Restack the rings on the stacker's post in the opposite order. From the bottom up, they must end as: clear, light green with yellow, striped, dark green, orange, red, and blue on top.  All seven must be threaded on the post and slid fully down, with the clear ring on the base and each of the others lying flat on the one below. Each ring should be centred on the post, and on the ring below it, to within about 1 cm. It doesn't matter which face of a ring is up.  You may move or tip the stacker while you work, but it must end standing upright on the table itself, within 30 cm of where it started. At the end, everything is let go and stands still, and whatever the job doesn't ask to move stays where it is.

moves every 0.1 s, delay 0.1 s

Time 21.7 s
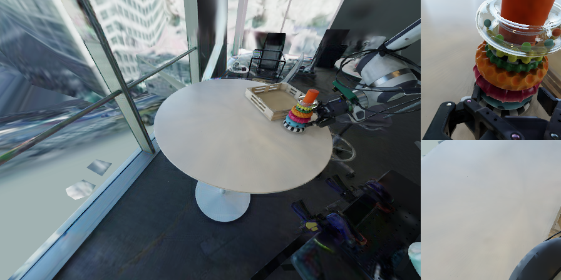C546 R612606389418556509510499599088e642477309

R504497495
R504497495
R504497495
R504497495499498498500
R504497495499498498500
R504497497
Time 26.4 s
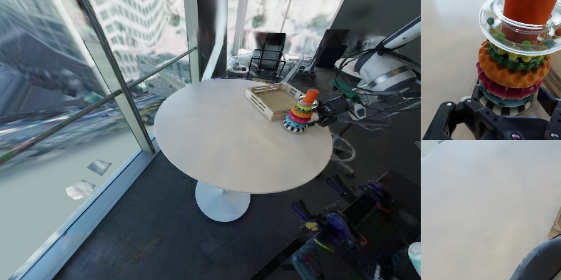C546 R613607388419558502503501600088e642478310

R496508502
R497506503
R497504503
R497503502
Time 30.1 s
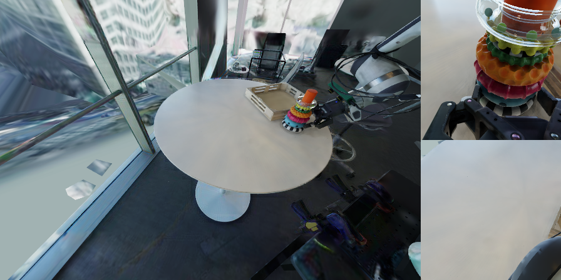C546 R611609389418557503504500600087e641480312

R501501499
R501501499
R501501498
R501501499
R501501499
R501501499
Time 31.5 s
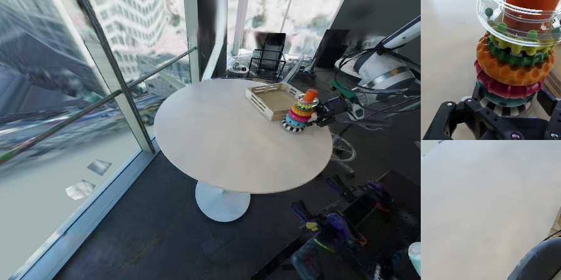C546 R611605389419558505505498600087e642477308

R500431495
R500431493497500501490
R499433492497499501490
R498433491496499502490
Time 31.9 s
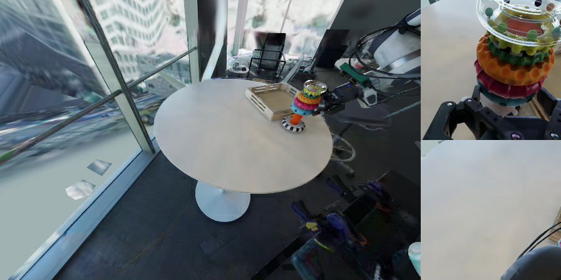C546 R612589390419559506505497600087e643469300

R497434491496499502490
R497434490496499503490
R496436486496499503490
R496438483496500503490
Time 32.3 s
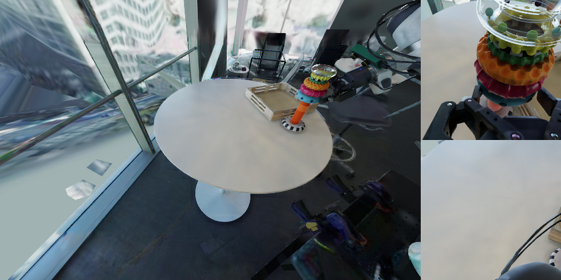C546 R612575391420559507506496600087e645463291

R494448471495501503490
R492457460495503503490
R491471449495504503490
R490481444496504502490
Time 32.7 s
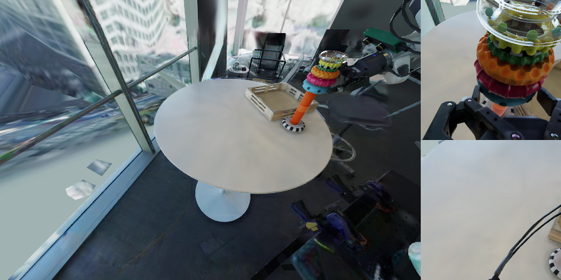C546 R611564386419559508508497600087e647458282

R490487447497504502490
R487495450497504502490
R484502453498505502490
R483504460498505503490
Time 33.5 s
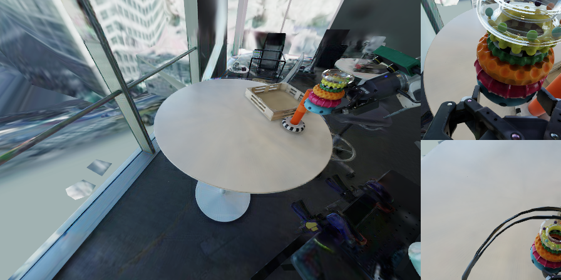C546 R605573362421560514517500599083e649453265

R477524485501504503475
R478524489500503503484
R477530492500503502492
R500500500500500500500
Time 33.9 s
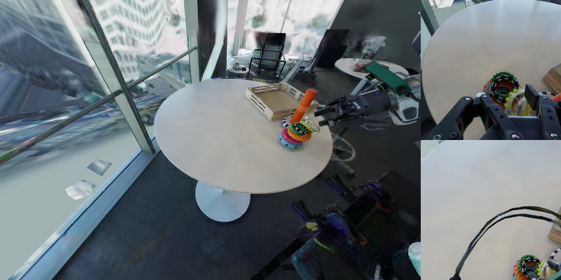C546 R600581356421559518522499598055e647453265

R500500500500500500500
R501491504
R498489504
R497489503500500503500
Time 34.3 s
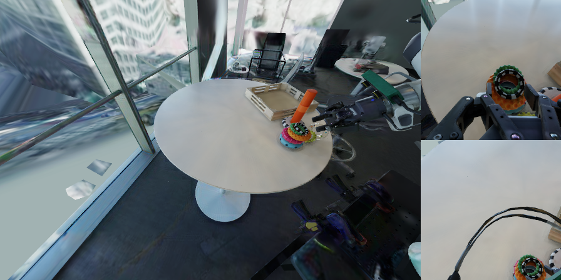C546 R600585354423561518522499597054e646453267

R496488503500500503500
R496489503500500503500
R496490502500500503500
R496492501499500503500
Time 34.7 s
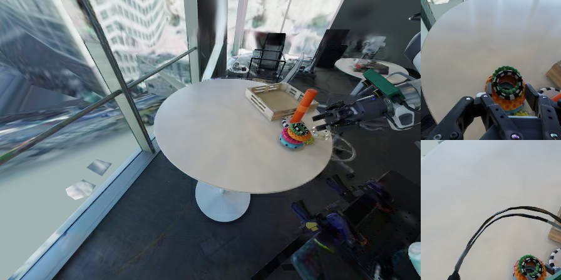C546 R600584355423561519523498597054e646453267

R496493501499500503500
R496493501499500503500
R496493501499500503500
R496493501499500503500
R496493501499499503500
R495494500499499503500
R495495500
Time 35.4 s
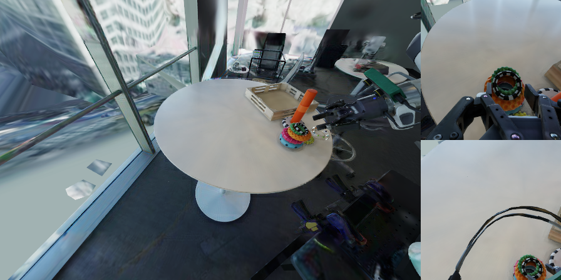C546 R600584355423560519523498597054e647453266

R496496500
R496496500
R496496500
R496496500
R510496497499499502534
R525497494499500501534
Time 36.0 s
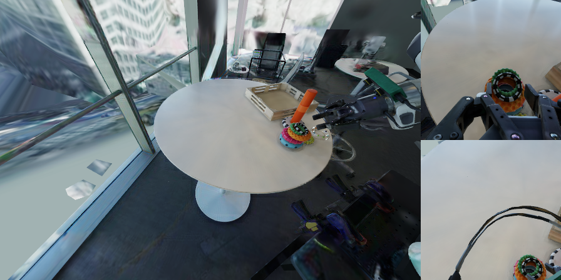C546 R600583355422560519522498597056e647453266

R539500494499500501531
R547502494499500501521
R542503494499500502512
R539510501
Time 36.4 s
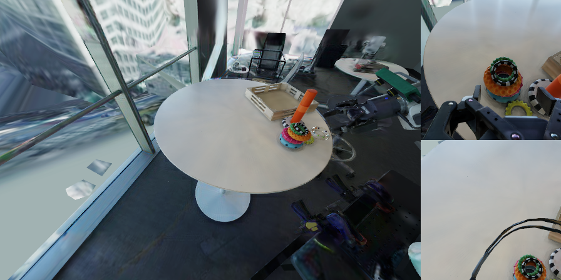C546 R610583354422560518523500597087e649453266

R537517507500498502500
R537524512500497501500
R539531519500497501500
R540536524500496501500
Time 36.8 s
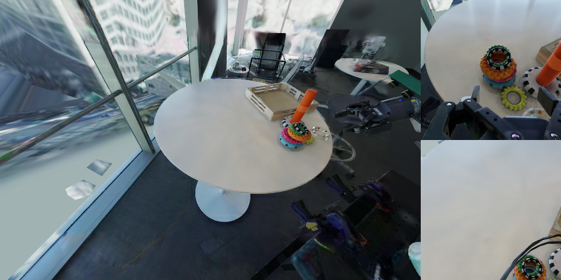C546 R621585355421558519524500597088e651454270

R540539526500496501500
R531534521500496500500
R530535521500496500500
R528534521500496500500
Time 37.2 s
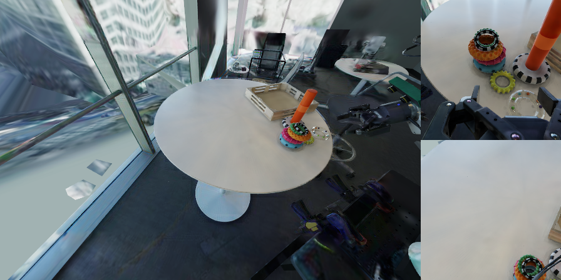C546 R631592360420557519523501597088e651458283

R528532521500496501500
R527530519500496501500
R520525514500496501500
R516524512500496501500
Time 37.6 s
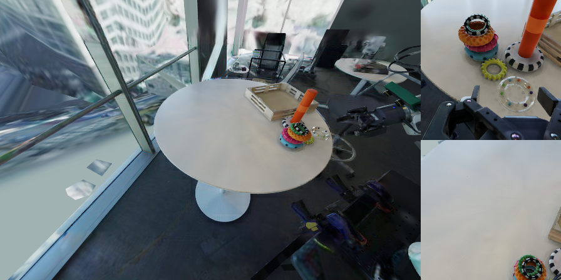C546 R637598365420557518522501597088e651464292

R512522510500497501500
R510521509501497501500
R509519508501497501500
R508518508501497502500
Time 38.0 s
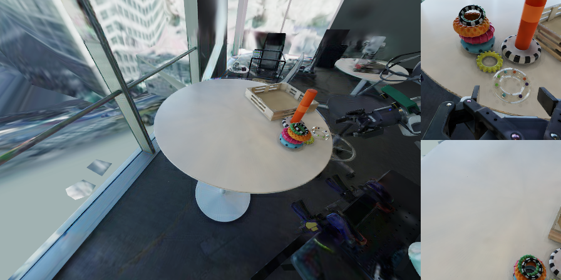C546 R640602368420557516521502598088e651467298

R508517509501498502500
R508517509501498502500
R507517509501498502500
R505515507502498502500
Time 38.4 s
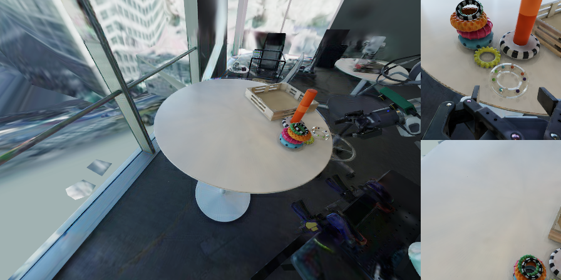C546 R642604369419557515521503598088e652470301

R503513506502498502500
R502511505
R501509505
R501508504
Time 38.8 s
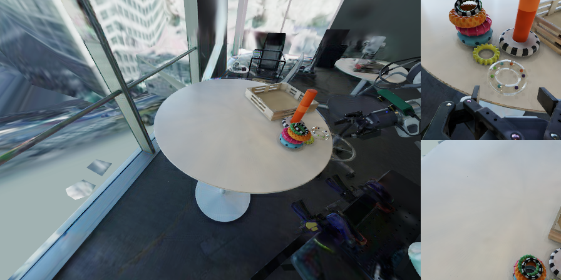C546 R643606370419557515520503598088e652471303

R501508504
R501508504
R500507503
R499506503
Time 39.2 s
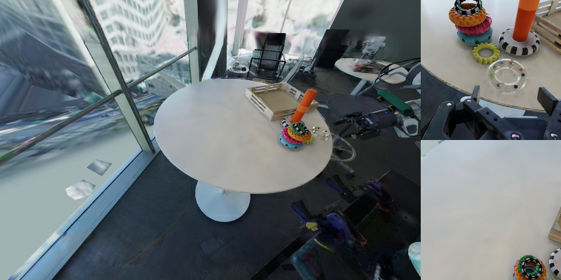C546 R643606370419556515519502598088e653472304

R499505503
R499505503
R499505503
R500504503
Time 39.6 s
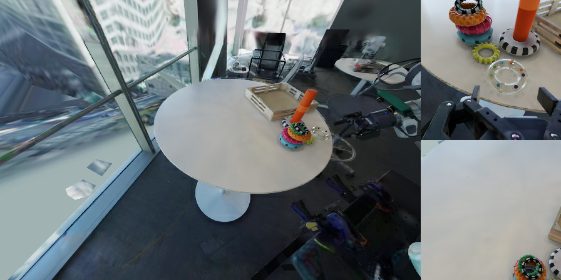C546 R643607370418556514519502598088e653472304

R500504503
R500502502
R500501502
hold
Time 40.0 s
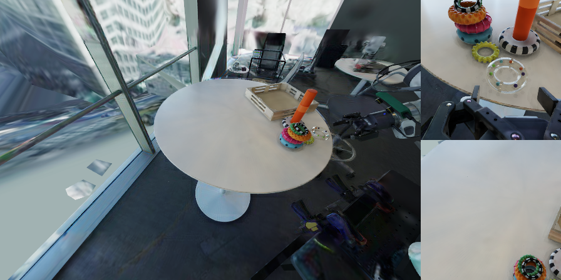C546 R643608370418555514519502598088e653473305

hold
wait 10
R493506502
R487512504500500499500
R488512504
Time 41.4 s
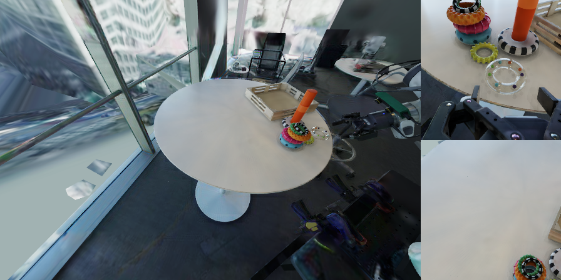C546 R642608371418555515519501598088e653474306

R487515504
R488515504500500496500
R491513504500500496500
R491512503500500495500
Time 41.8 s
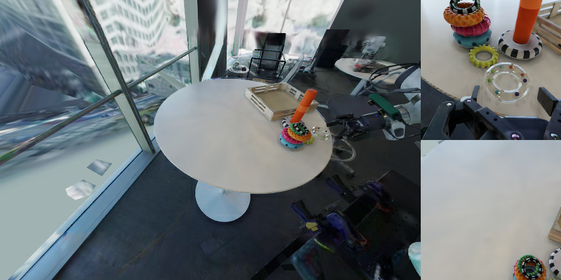C546 R638610372417553515519501598088e652475307

R492510503500500494500
R492510503500501494500
R495508502499501495500
R495508501499501495500
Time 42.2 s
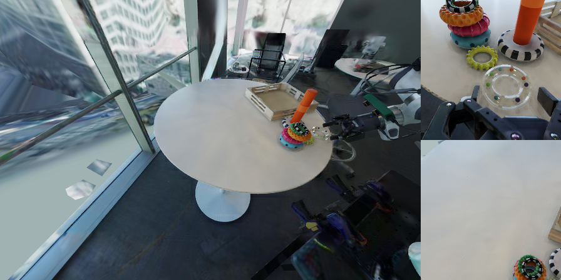C546 R635612373417553515519501598088e651476308

R495509500499501495500
R493509500499501494500
R493509500499500494500
R495508499499500495500
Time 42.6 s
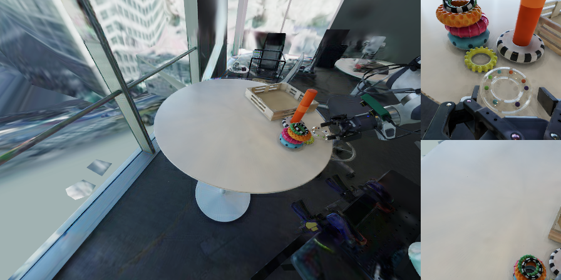C546 R633612374417554516519501598088e651476308

R498507498499501495500
R500507498499501495500
R501506498499501495500
R501506497499501495500
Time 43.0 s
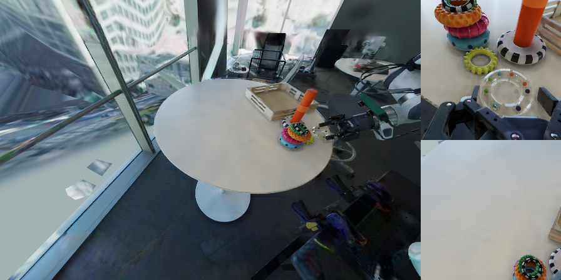C546 R632613374418554516519500598088e650476308

R501506497499501495500
R501506497499501496500
R500506497499501496500
R500506497499501496500
R500505497499500496500
R501505497499500496500
R501505497499500496500
R501505497499500496500
R501505497499500496500
R501506496499500496500
R502506494499500496500
R501505494499500497500
R501504494
R502503495
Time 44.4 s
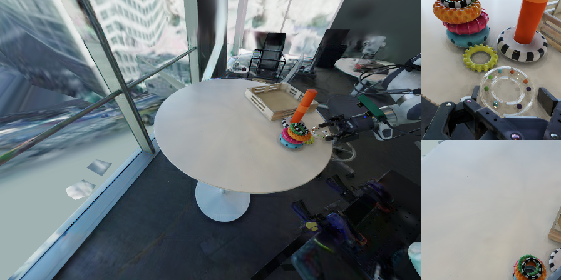C546 R632614374419556516519500598088e649476309

R501502496
R501502496
R501502496
R501502496
R501502496
R501501497
R501499498
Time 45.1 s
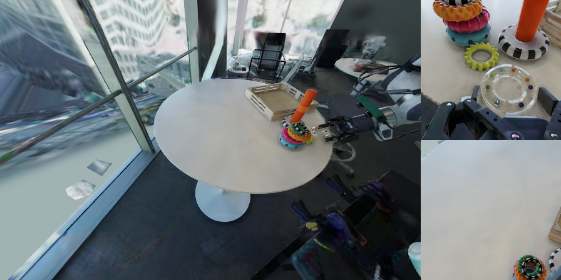C546 R632615373419557515519501598088e649476309

R501498499
R501497499
R502497499
R502497499
R501497499
R501497499
R501497499
R501497499
R502497499
R501497499
R501497500
R501497500
R501497500
R501497500
R500497500
R500497500
R500497500
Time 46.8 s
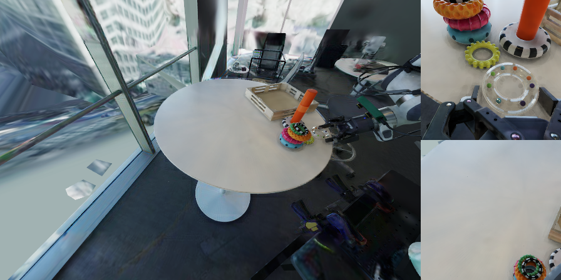C546 R632616373420558515519501598088e649476309

R500494500
R500492501
R499492501
R499494500
R499496499
R499497498
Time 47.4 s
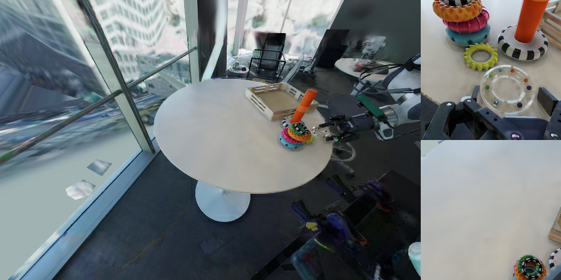C546 R632614374420557516519500598088e649476308

R500498498
R500498498
R500497498
R500497499
R499497499
R499497499
R499498499
R499498498
R500498498
R500498499499500500468
R500498499499500500468
R500498499499500500471
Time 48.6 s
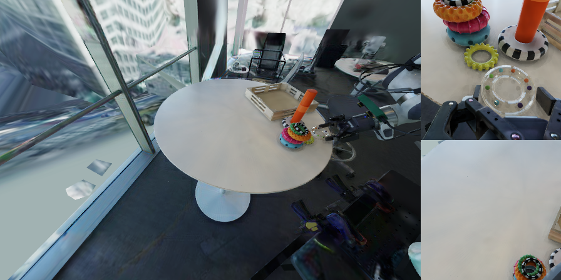C546 R632614374420557516519500598083e649476308

R500498499499500500474
R500498499499500500474
R500498499499500500474
R500498499
R500498499
R500499498
R500499499
hold
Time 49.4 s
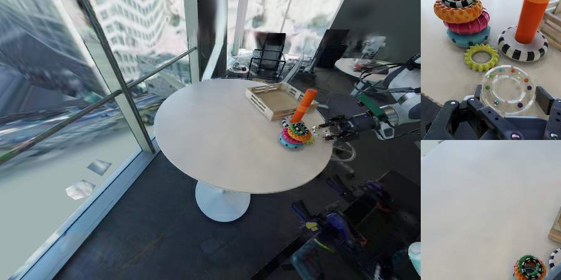C546 R632614373420557516519500598082e649475307

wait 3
R500490499
R500480500
R500469500
R499462500
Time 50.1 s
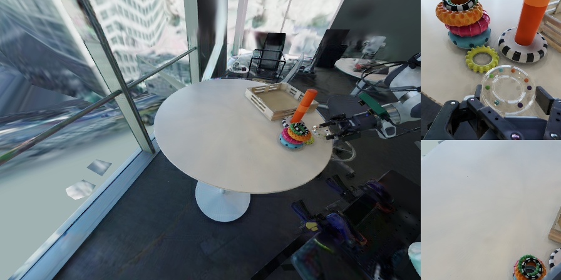C546 R633611373420558515519501598082e649474306

R497452500
R496446500
R493438501
R491432502
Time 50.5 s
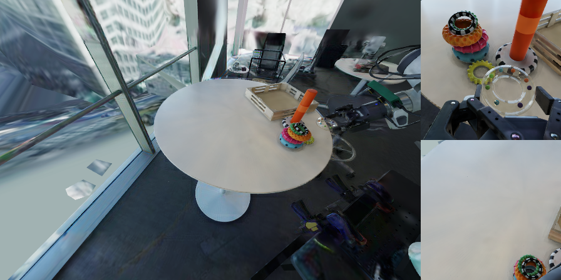C546 R632598374420558515519501598082e649467297

R488427503
R487425504501501500490
R483426506
R480429508
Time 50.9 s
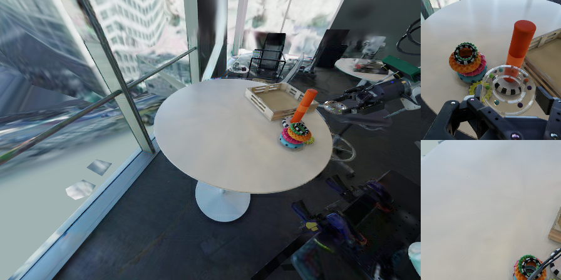C546 R629577377420558515519501598082e650459283

R473446512
R467462517500500499490
R470480516
R470495519
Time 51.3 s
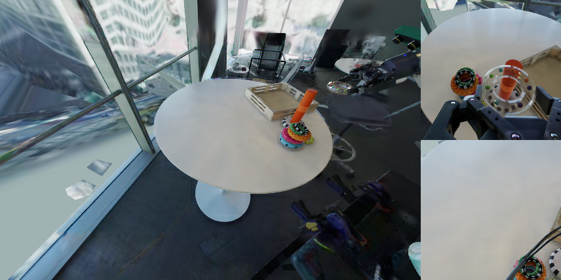C546 R622560380420558517520500598082e650455272

R473503521
R475506522
R478507523
R481509523
